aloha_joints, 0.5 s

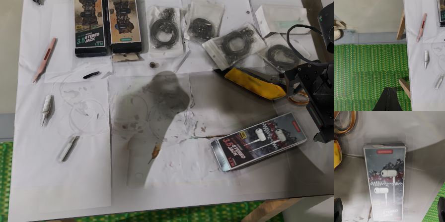R joints 2 87 66 -70 0 73, 251 -302 121, -2 -1 -100, -95 -33 2, 94. L joints 14 77 98 -84 5 11, 274 359 317, 47 1 -89, 3 -100 0, 0. Camera 5 -2 713, 39 -6 -92, -3 -100 5
[0.236, 1.341, 1.711, -1.465, 0.095, 0.183, 0.00, 0.032, 1.512, 1.150, -1.225, 0.002, 1.271, 0.96]

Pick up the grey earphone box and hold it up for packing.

[0.236, 1.341, 1.711, -1.465, 0.095, 0.183, 0.00, 0.043, 1.603, 0.942, -0.921, -0.006, 1.268, 0.91]
